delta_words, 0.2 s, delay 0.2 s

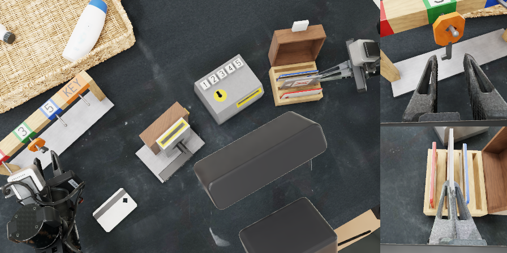R 281 741 266, -86 49 -12, -14 0 99, 4. L -282 711 82, -38 39 84, 91 -2 42, 31. Camera 817, 0 98 21, 100 0 0

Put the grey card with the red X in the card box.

R left 1 down 10 near 3 tipaway 0 close 4 L right 0 tipaway 0 close 1
